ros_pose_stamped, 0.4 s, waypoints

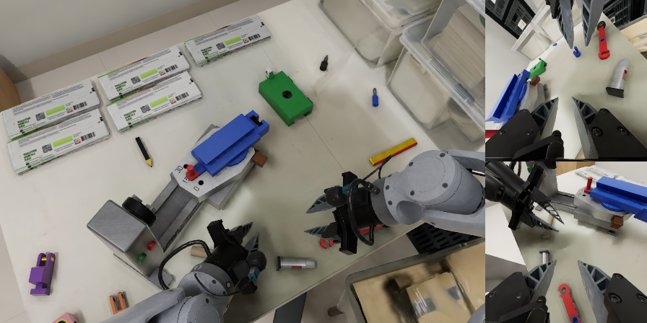R 278 -202 90, 37 52 -77, 80 -59 -2, 36. L 321 -101 59, 47 -70 -54, -80 -7 -60, 22. Camera 117 23 809, 41 -21 -89, -47 -89 0
right_pose: {position: {x: 0.2777, y: -0.2023, z: 0.0896}, orientation: {x: -0.842, y: -0.420, z: -0.299, w: 0.162}}
right_gripper: {position: 0.0358}
left_pose: {position: {x: 0.3211, y: -0.1007, z: 0.0591}, orientation: {x: 0.557, y: -0.679, z: 0.477, w: 0.046}}
left_gripper: {position: 0.0223}

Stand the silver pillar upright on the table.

right_pose: {position: {x: 0.2331, y: -0.2001, z: 0.0767}, orientation: {x: -0.801, y: -0.457, z: -0.332, w: 0.199}}
right_gripper: {position: 0.0370}
left_pose: {position: {x: 0.3210, y: -0.1008, z: 0.0591}, orientation: {x: 0.556, y: -0.679, z: 0.477, w: 0.046}}
left_gripper: {position: 0.0231}
